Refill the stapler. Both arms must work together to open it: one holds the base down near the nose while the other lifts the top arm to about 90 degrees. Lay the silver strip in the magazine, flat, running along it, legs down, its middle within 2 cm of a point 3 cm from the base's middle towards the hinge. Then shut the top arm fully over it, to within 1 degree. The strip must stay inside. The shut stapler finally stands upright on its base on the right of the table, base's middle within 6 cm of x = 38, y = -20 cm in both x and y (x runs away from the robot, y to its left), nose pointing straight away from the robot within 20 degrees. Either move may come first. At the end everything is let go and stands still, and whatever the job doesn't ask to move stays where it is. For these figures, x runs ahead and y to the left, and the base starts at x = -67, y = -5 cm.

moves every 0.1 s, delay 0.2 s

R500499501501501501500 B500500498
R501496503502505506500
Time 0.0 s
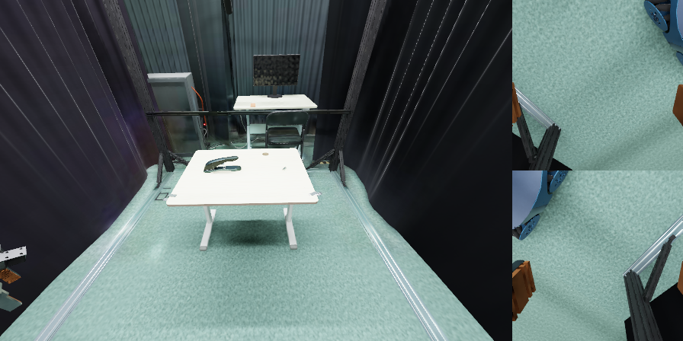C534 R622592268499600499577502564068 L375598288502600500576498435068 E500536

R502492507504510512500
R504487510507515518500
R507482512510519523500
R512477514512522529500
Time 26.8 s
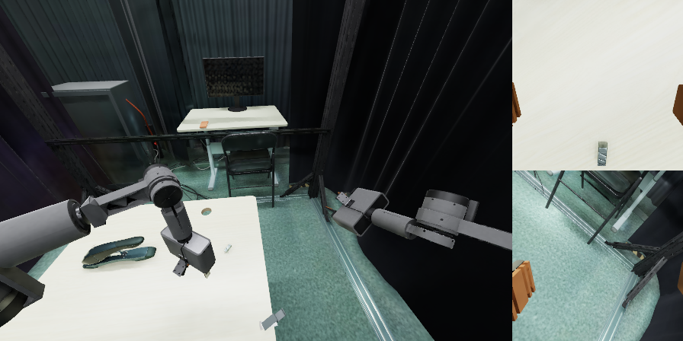C535 R570615366475548584571450550068 L454635315500600499411500546068 E500536

B517492498
B517492498
B517493498
B518493499
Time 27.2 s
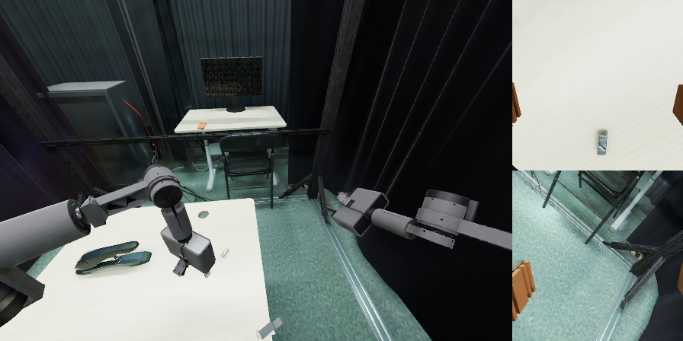C534 R567619370475548584571450550068 L451639319500600499411500547068 E500536

B518493499
B518492499
B517492498
B517492498
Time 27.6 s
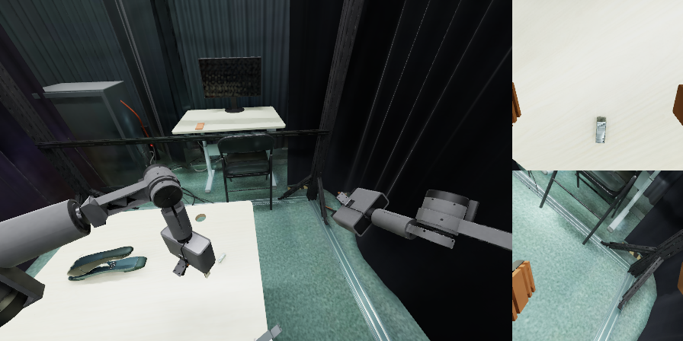C534 R568614368475548584571450550068 L453635317500600499412500547068 E500536

B517492498
B517492498
B517492498
B517492499
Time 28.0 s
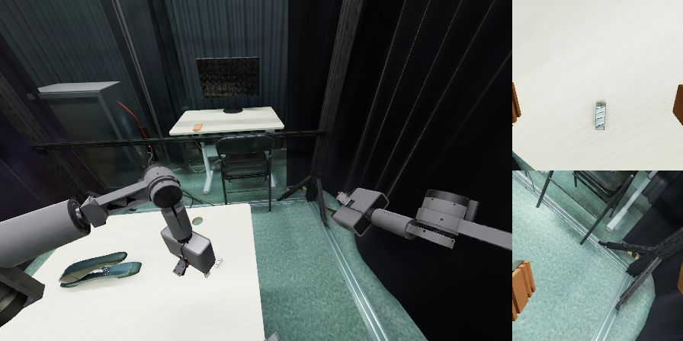C534 R569615366474548584571450550068 L454635315500600499411500546068 E500536

B517492499
B513494499
B508496499
hold
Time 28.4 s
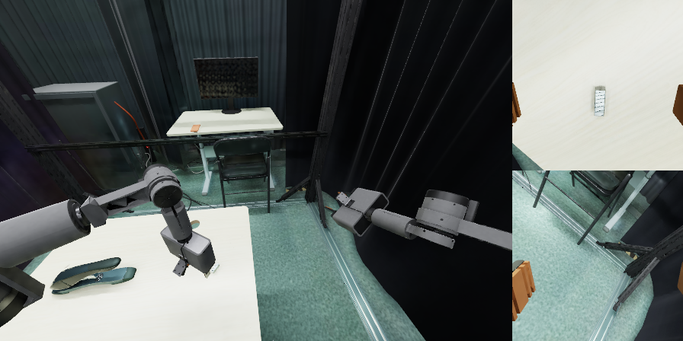C535 R570617367475548584571450550068 L454637316500600499412500547068 E500536

hold
hold
hold
E635620
E635620
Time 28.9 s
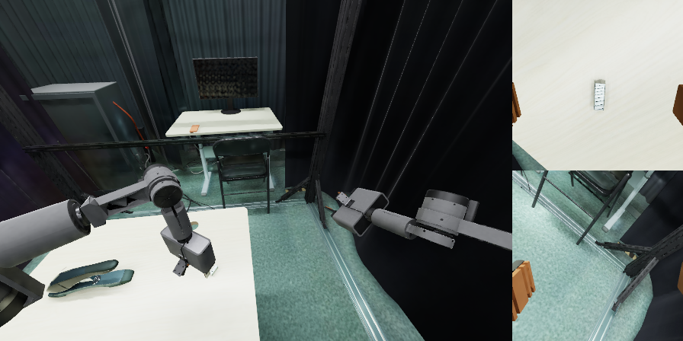C534 R570615368475548584571450550068 L455635317500600499411500546068 E503539

E591575
E526520
hold
hold
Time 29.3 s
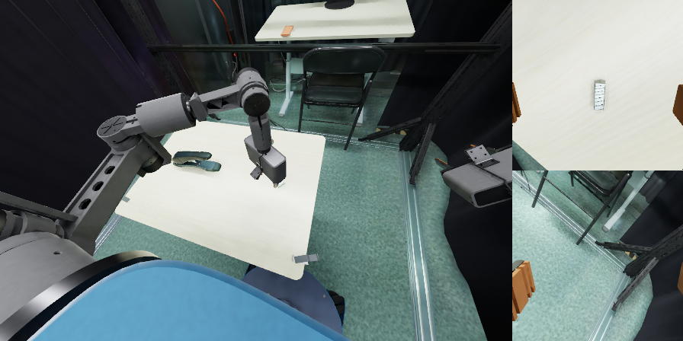C556 R619608323513548587585450515068 L492628326499600499440500580068 E527560

L503504503
L510514508500500499500
L518525513499501499500
L520533515499502500500
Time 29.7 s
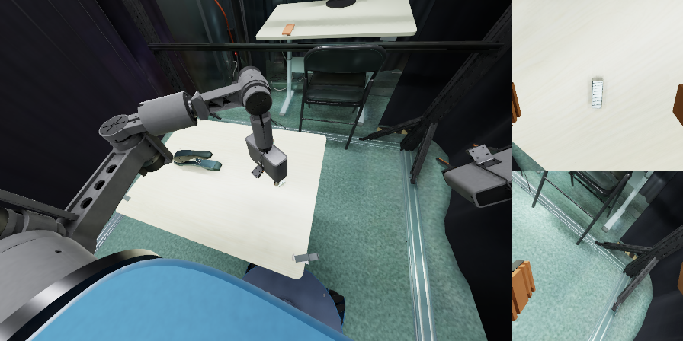C556 R619608323513548587585450514068 L493628327499600500440500580068 E527560

L517535514500502500500
L513531510
L508521505501501501500
L503508502
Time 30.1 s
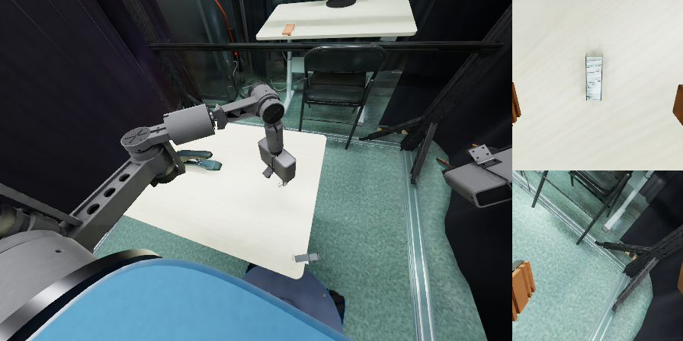C556 R619608323513548587585450514068 L501643334500600499442501582068 E527560

hold
hold
hold
hold
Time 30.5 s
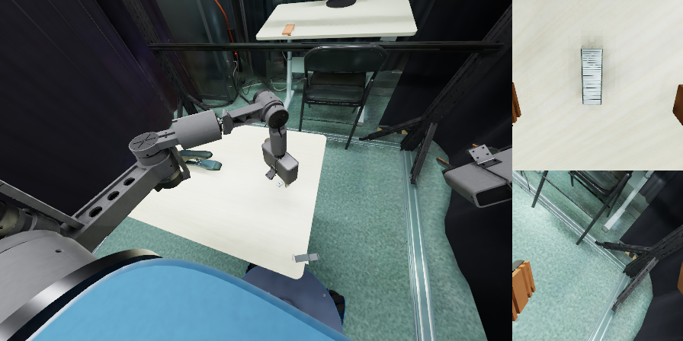C556 R619608323513548587585450514068 L502646335499600500443500582068 E527560

L501505499499500500492
L501510499499501500492
L502511499500501500484
L502507499500500500484
L501506499500500500484
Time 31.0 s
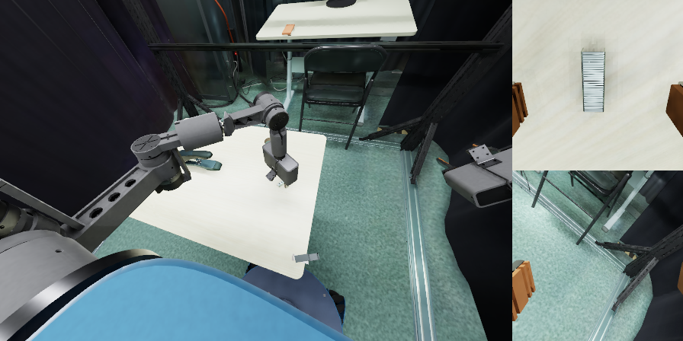C556 R619608323513548587585450514068 L503648335499600499443500582062 E527560

L500507500500500500484
L500508500500500500487
L500505500500500499492
L500502500
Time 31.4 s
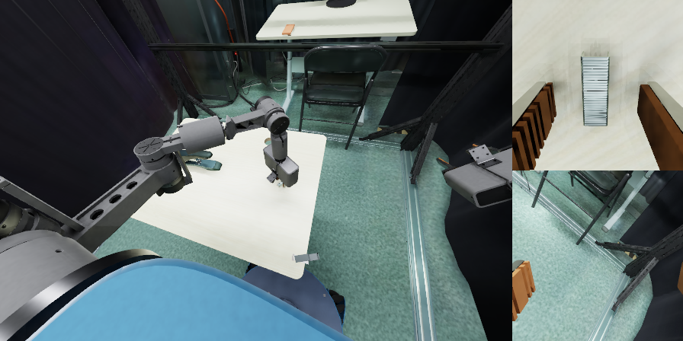C556 R619608323513548587585450514068 L503652335499600499443500582034 E527560

L501502499
L500502500500500500492
L500501500500500500492
L500500501500500500485
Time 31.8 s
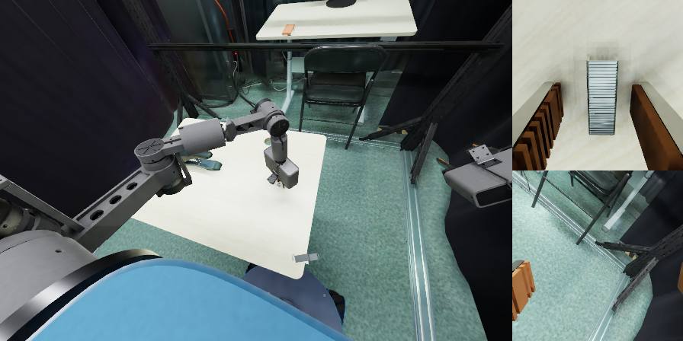C556 R619608323513548587585450514068 L503653334500600499444501583030 E527560

L500499500500500500486
L500499500500500500490
L500500500500500500492
L500500500500500500492
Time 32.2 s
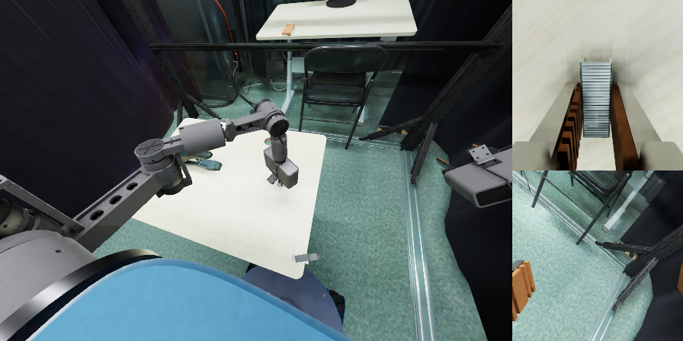C556 R619608323513548587585450514068 L503654334500600499444501583011 E527560

L500500500500500500495
L500500500500500500495
L501493500500500500495
L501488500
L500486500
L500486501
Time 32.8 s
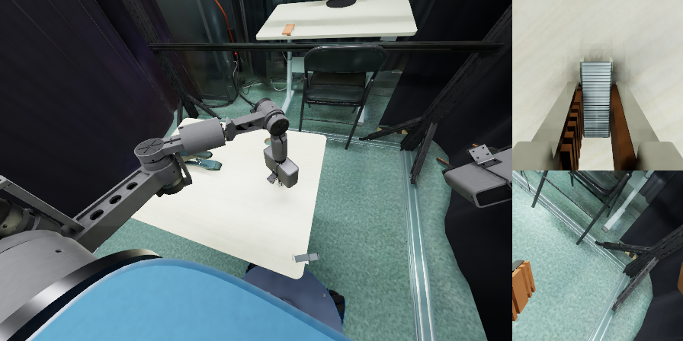C556 R619608323513548587585450514068 L503652335500600499444500583010 E527560

L500490501
L500496500
hold
hold
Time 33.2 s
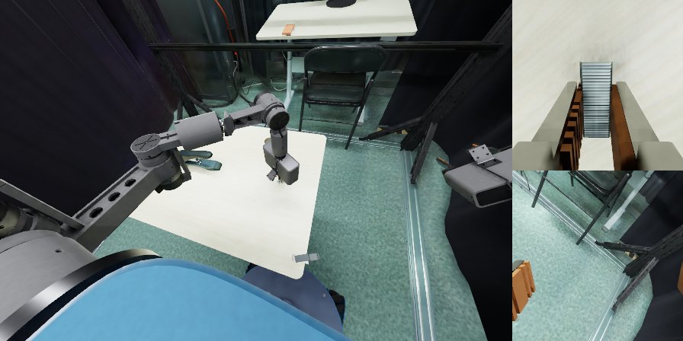C556 R619608323513548587585450514068 L503648335500600500444500583010 E527560

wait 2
L499500500500503500491
L498500499500506500491
L497500499500509500491
L496500500501511500491
L495500500501513500491
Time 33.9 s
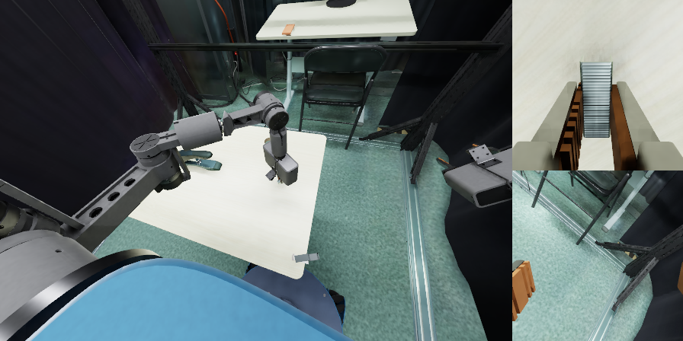C556 R619608323513548587585450514068 L503648334500600499449500586010 E527560

L494501498500516500491
L493501498500518500491
L493501498500520500491
L492501498500521500491
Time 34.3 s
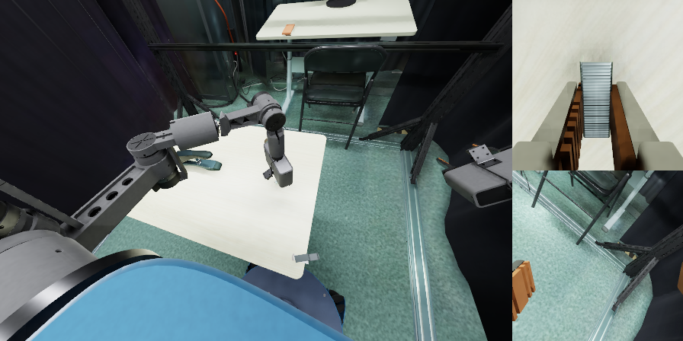C556 R619608323513548587585450514068 L501648334500600500470500595010 E527560

L491501498500522501491
L490501498500524501491
L491501497500525500491
L490501496500526500491
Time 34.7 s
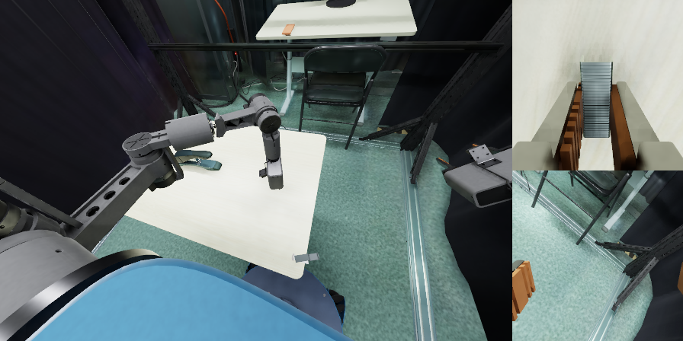C556 R619608323513548587585450514068 L497648333500600500504500600010 E527560

L489501496500527500491
L489501496500527500491
L489501496500527500491
L488501496500527500491
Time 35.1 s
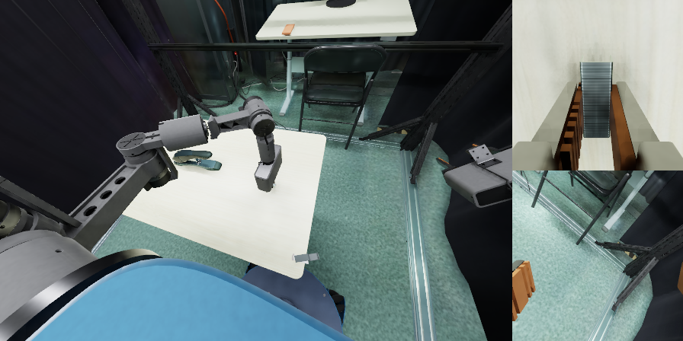C556 R619608323513548587585450514068 L494648331500600500539500592010 E527560

L488500495500527500491
L489500495500527500491
L489500495500527500491
L488500495500527500491
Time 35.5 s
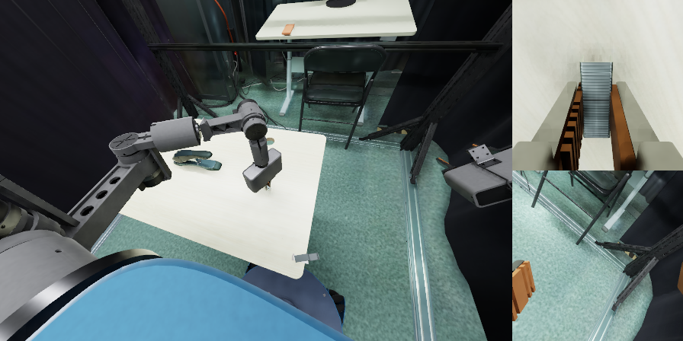C556 R619608323513548587585450514068 L488649328500600500577500564010 E527560

L489501494500525500491
L490501494500524500491
L490500495500523500491
L491500496500521500491
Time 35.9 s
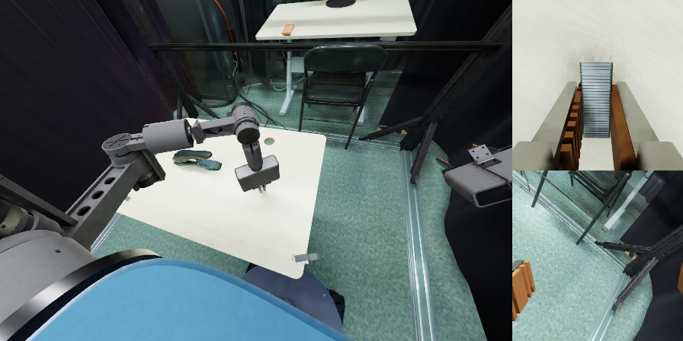C556 R619608323513548587585450514068 L484649326500600500595500532010 E527560

L491500495500520500491
L492500495500518500491
L493500496500517500491
L494499496500515500491
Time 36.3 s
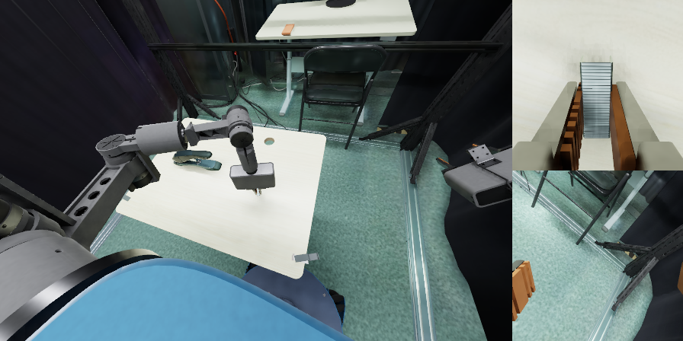C556 R619608323513548587585450514068 L480649324500600500600500495010 E527560

L494499497500512500491
L495500498500509500491
L497500498500506500491
L499500499500504500491
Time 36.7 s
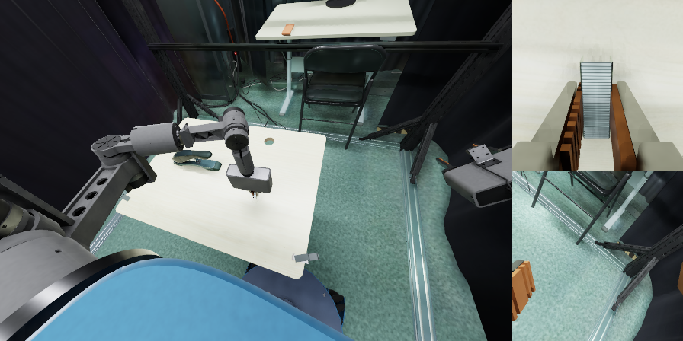C556 R619608323513548587585450514068 L478649322500600500597499476010 E527560

hold
hold
hold
hold
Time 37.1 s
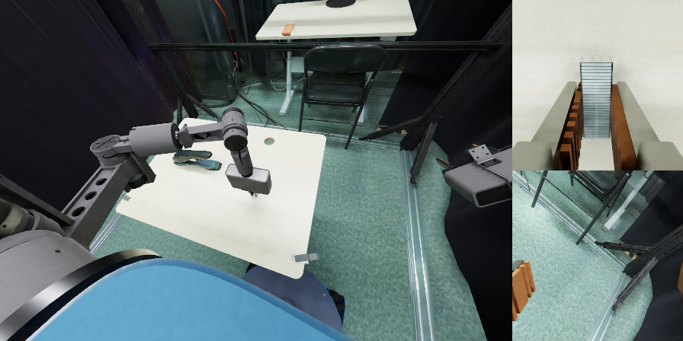C556 R619608323513548587585450514068 L477649322500600499595499470010 E527560

hold
L500506500
L500512500500499499491
L501511500
L500507500
L500505500
L500503500500500500515
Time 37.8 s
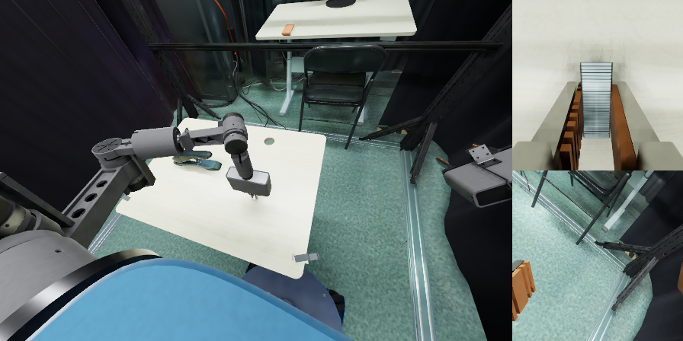C556 R619608323513548587585450514068 L477652321501600499596499470010 E527560

L500501500500500500515
L501500500500500500505
hold
hold
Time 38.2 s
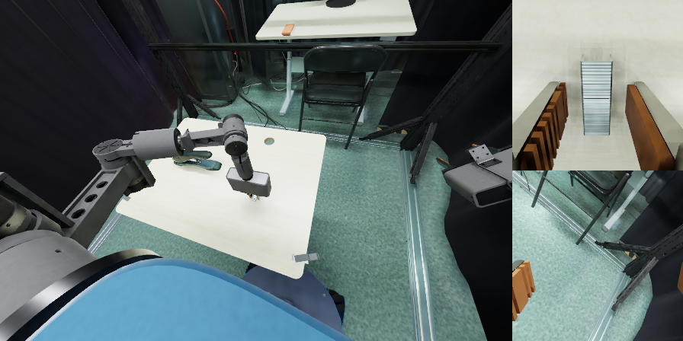C556 R619608323513548587585450514068 L477654322501600499596499471026 E527560

hold
L500494500500500500540
L500488500500500500540
L500486500500500500518
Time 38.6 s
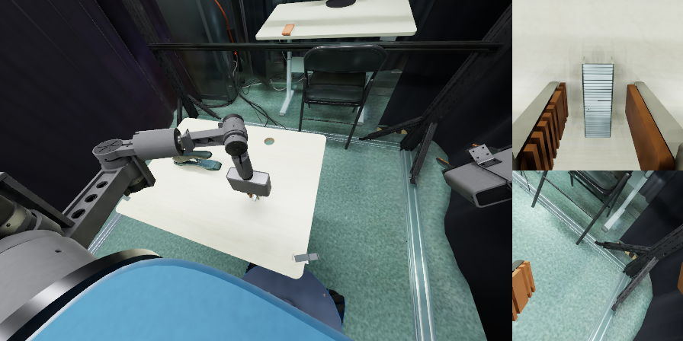C556 R619608323513548587585450514068 L477653322501600500596499471038 E527560

L500486500
L500486501
L500486501
L500486500
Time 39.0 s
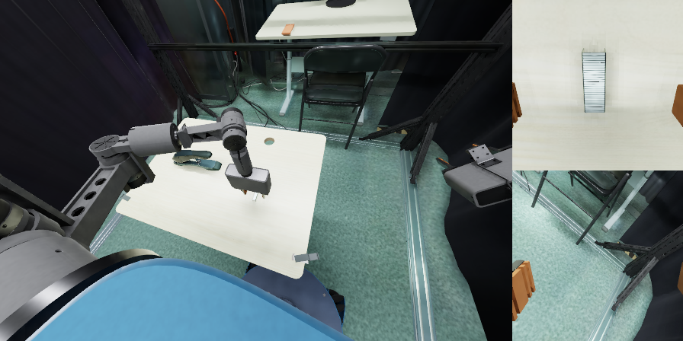C556 R619608323513548587585450514068 L477648322501600500596499470068 E527560

L500489500
L500495500
hold
hold
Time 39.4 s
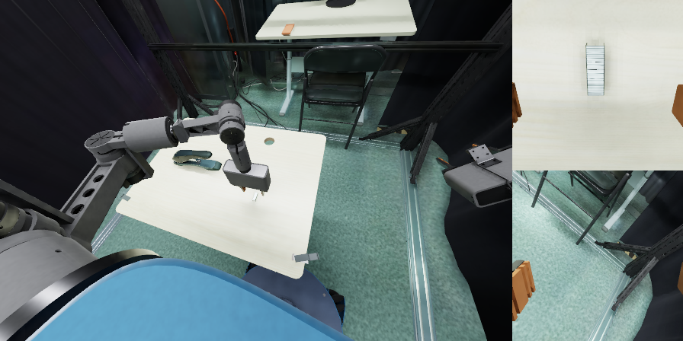C556 R619608323513548587585450514068 L477643322501600500596499470068 E527560

hold
L491496515501493501500
L466485551502476503500
L436472583502459504500
L418462588502451503500
L419461570501454500500
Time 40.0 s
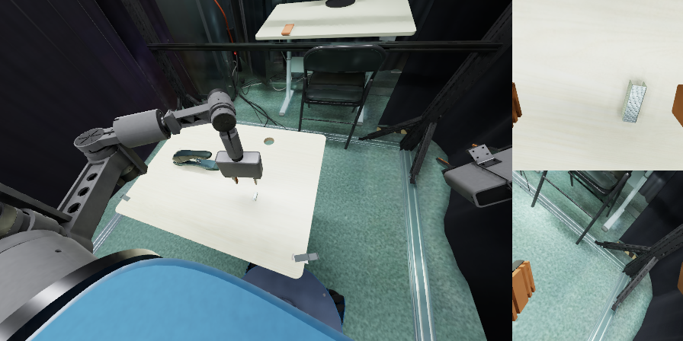C556 R619608323513548587585450514068 L471640331499600500599501486068 E527560

L444473541500470499500
L477489515500488499500
L497498502
hold
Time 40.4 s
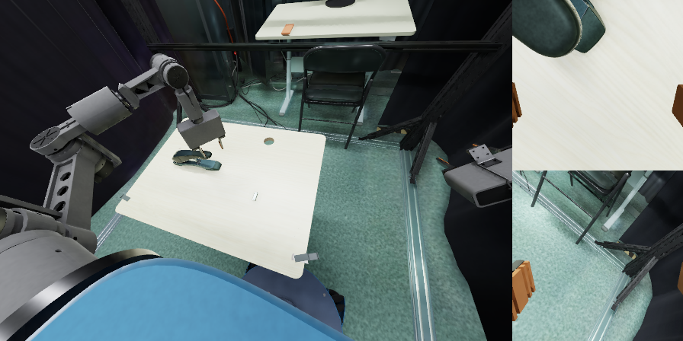C556 R619608323513548587585450514068 L438625361496600501588503548068 E527560

hold
hold
L487501508500493500500
L455505525500476498500
L416509538500459497500
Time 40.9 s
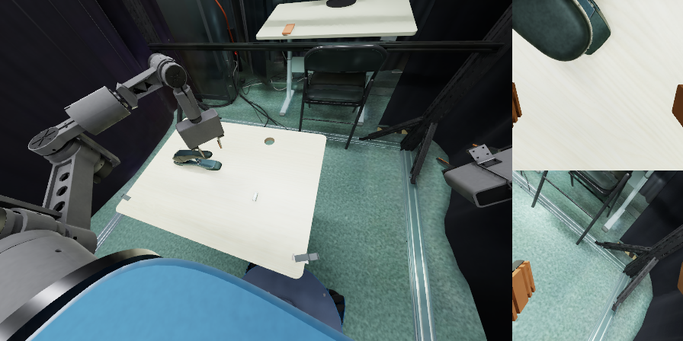C556 R619608322514548587586450514068 L438625361497600500587503550068 E527560

L390511536500451498500
L391510523501454499500
L424506510501469499500
L468502502500488500500
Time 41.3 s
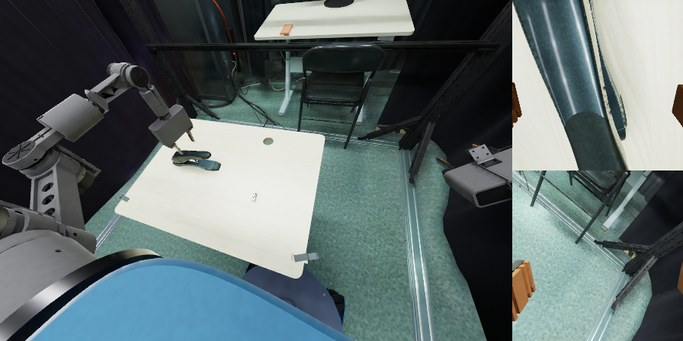C556 R619608323513548587585450514068 L401629374499600500544500590068 E527560

L494500500
hold
hold
hold
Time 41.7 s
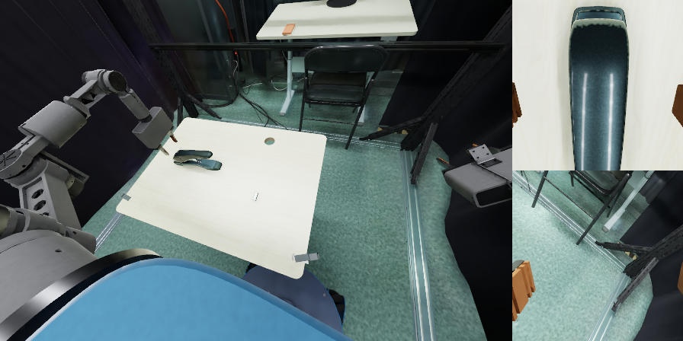C556 R619608322514548587585450514068 L388630376500600501526500597068 E527560

hold
L504505499
L508510498
L509511498
L509511498
L509511498
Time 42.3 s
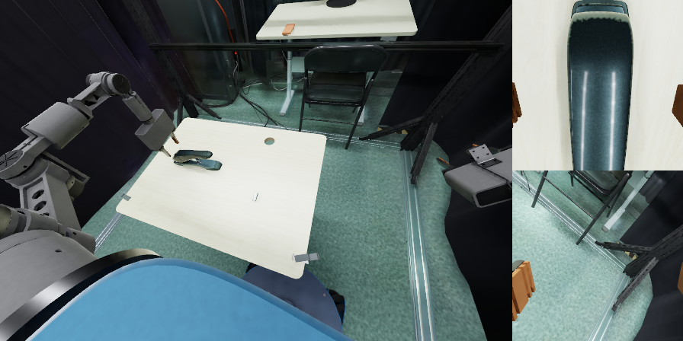C556 R619608322514548587585450514068 L389632375499600500526500597068 E527560

L509511498
L509511498
L507508499
L503509500
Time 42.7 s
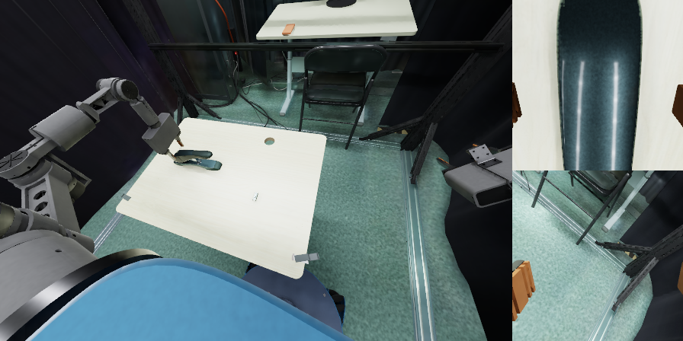C556 R619608322514548587585450514068 L392636375499600500526500597068 E527560

L501513500
L501514500
L501514500
L501514500
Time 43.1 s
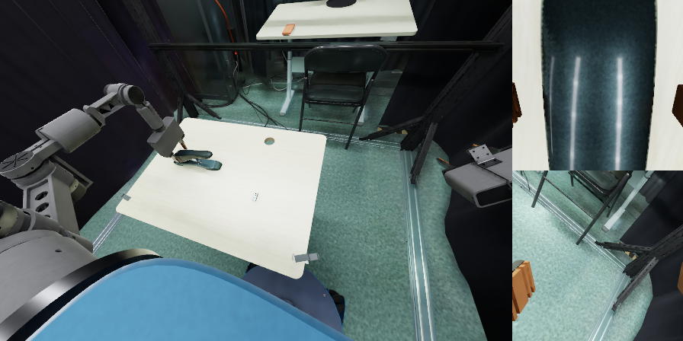C556 R619608322514548587585450514068 L394641374499600500526500596068 E527560

L500514500
L500514500
L501514500
L501512500
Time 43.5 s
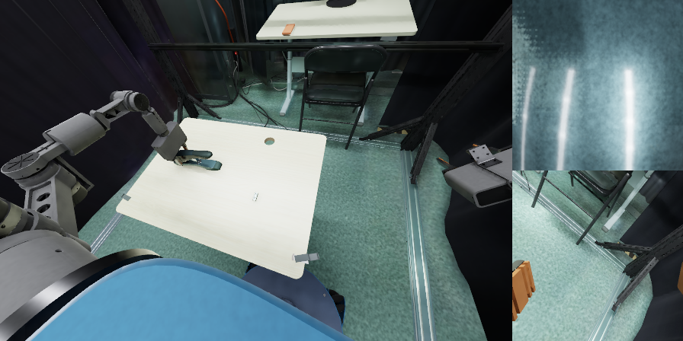C556 R619608322514548587585450514068 L394648374499600500526500597068 E527560

L501510501
L501505501501500499460
L501501500501500499460
L500500500500500500460
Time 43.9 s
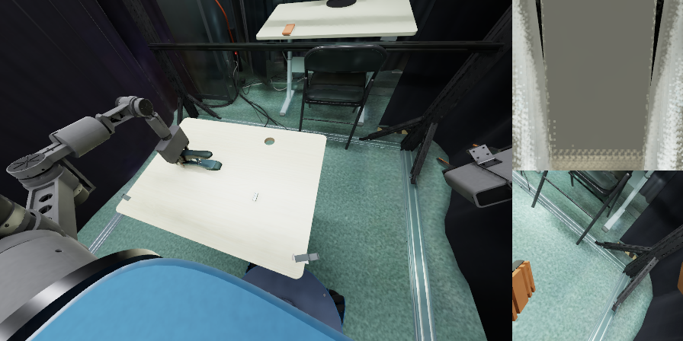C556 R619608322514548587586450514068 L394652374499600500526500596058 E527560

L501500500500500500460
L501500500500500500460
L500494501
L501488501
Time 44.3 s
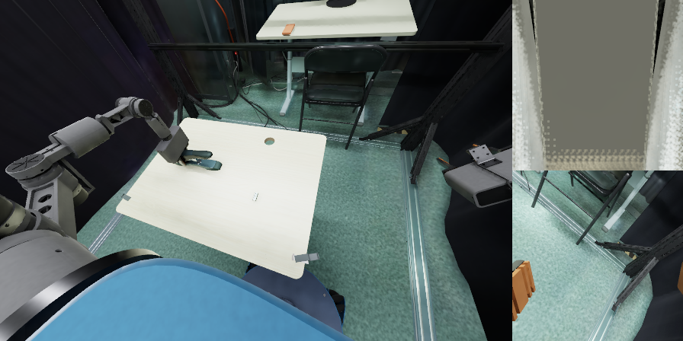C556 R619608322514548587586450514068 L394652374500600501526499596049 E527560

L501486501
L500486500
L501490500
L501490501
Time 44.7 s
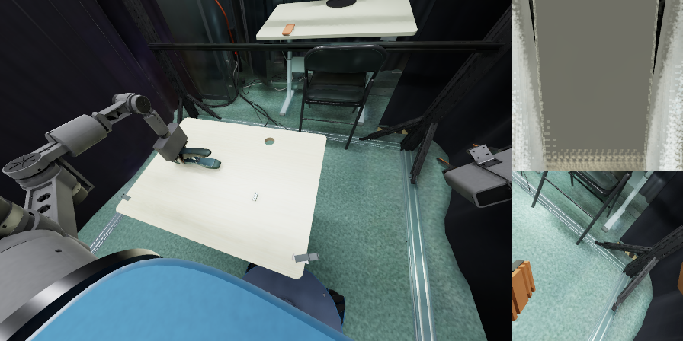C556 R619608322514548587586450514068 L394648374500600501527499596049 E527560

L501488501
L501486500
L500485500
L500491501
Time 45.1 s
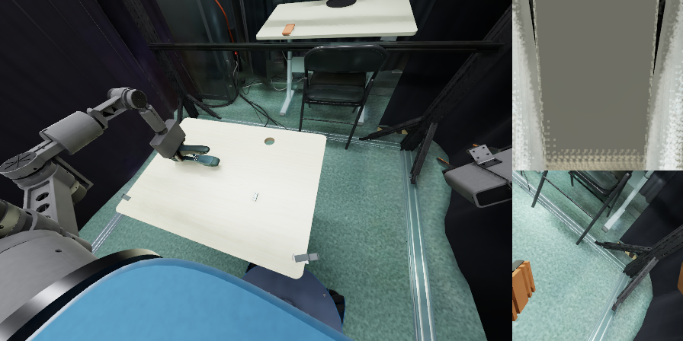C556 R619608322514548587586450514068 L395644374500600501527499596049 E527560

L501497501
hold
hold
hold
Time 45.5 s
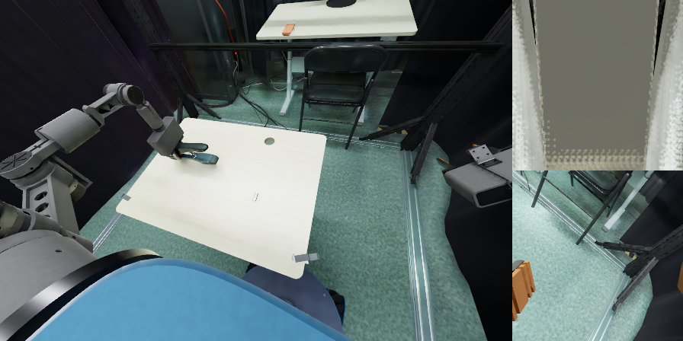C556 R619608322514548587586450514068 L394641374500600501526499596049 E527560

L501499500
L504500500
L507500499500498500490
L511500498500497500490
L513501498499496500490
L516501498499495500490
L520501497500495500490
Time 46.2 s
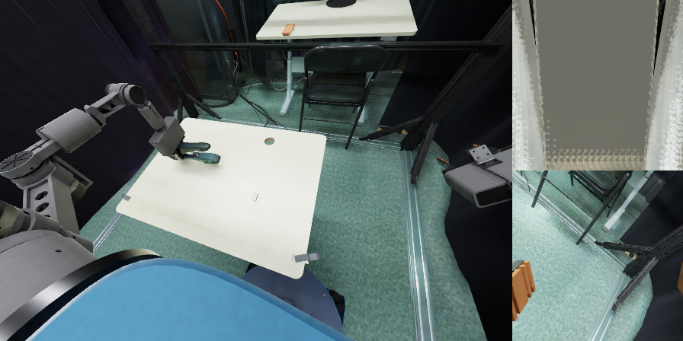C556 R619608322514548587586450514068 L396641374500600501523499597049 E527560

L522502496500495500490
L524502495499494500490
L526502493499492501490
L529501492499492501490
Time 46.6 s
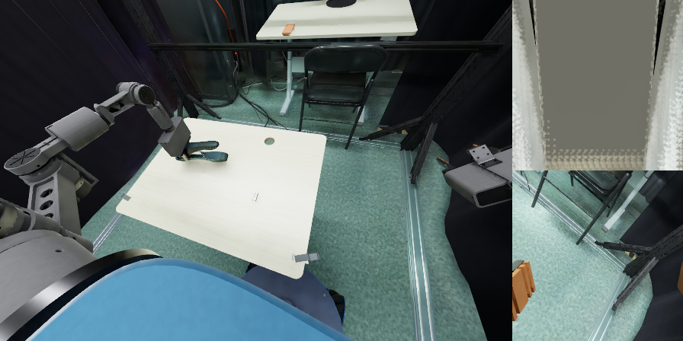C556 R619608322514548587586450514068 L405641372500600500513500599049 E527560

L530501492500492500490
L531502490500491500490
L532502488499491501490
L533501487499490501490
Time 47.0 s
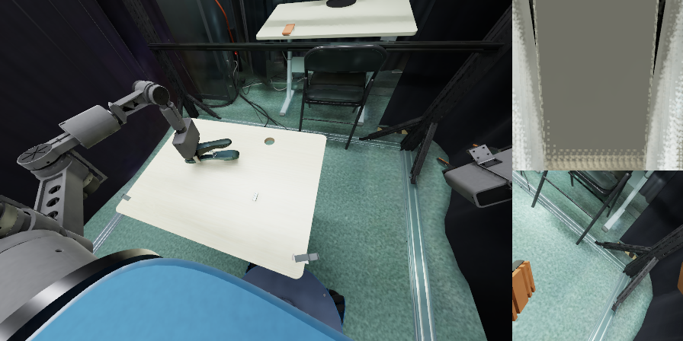C556 R619608322514548587586450514068 L416642369499600499501501600049 E527560

L534501485500490501490
L533501484500490501490
L534501482500489500490
L534501480500489500490
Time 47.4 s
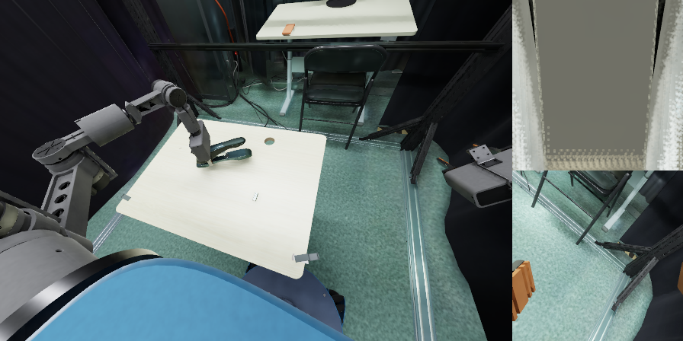C556 R619608322514548587586450514068 L432643363498600498482502598049 E527560

L533501479500489501490
L534501478500488501490
L532501476500488501490
L531500475500489501490
